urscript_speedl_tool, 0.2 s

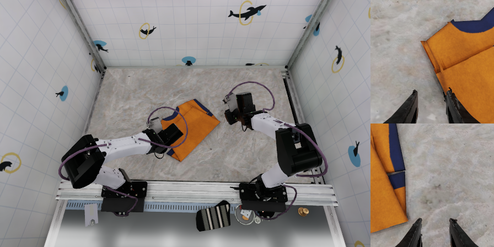R 189 868 552, -25 75 61, 88 -9 47, 26. L -149 871 427, -15 77 62, 94 -9 34, 27. Camera 949, -3 87 49, 100 3 0

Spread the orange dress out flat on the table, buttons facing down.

speedl(in_tool([0.106, -0.083, 0.061, 0.44, -0.51, -0.50]), a=5) # right
rq_move(184) # right
speedl(in_tool([-0.141, 0.121, -0.083, 0.19, -0.61, -0.16]), a=5) # left
rq_move(183) # left
